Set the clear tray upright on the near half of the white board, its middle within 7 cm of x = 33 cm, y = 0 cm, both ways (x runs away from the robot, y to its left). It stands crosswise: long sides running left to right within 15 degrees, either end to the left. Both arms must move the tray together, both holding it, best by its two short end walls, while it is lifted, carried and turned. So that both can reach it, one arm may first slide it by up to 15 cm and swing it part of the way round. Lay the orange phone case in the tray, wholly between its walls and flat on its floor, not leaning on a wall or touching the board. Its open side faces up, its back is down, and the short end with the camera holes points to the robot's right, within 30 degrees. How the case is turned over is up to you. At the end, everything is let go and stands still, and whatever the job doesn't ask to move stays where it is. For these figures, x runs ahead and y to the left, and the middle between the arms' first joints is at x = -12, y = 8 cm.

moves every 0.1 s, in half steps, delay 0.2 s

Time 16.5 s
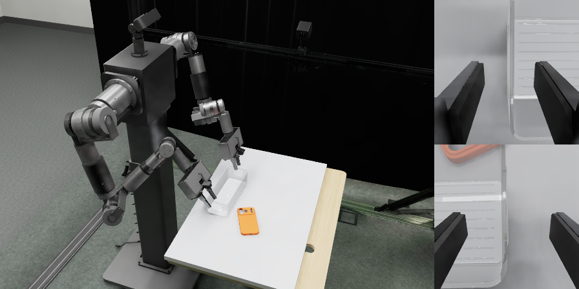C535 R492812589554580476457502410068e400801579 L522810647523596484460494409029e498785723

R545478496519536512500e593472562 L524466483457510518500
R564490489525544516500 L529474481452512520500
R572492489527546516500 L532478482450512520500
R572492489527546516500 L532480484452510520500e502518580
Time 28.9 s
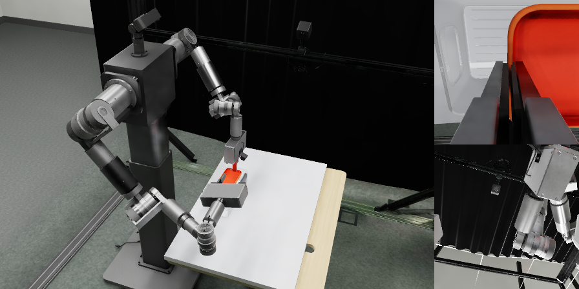C535 R516766574535500594410527533079e439784560 L519807634500600497461497408001e517761709

L498504501
L496514501
L496524501e478524499
L496542501e471534502
L492560501
L494564502
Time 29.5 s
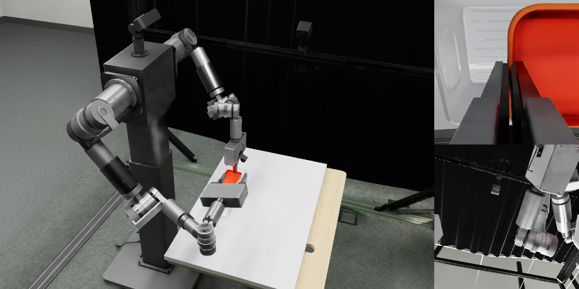C535 R516766574535500594410527533079e439784560 L519811634501600497461498408001e516763710

L499564504
L499552504e467532503
L499540504e463530498
L491526499
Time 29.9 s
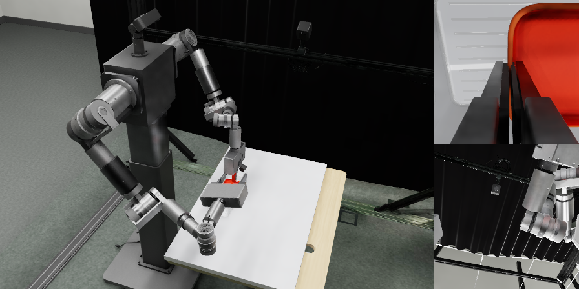C535 R516766574535500594410527533079e439784560 L519823634501600497461497408001e512768712

L496514499
L499506498
L500502500
hold
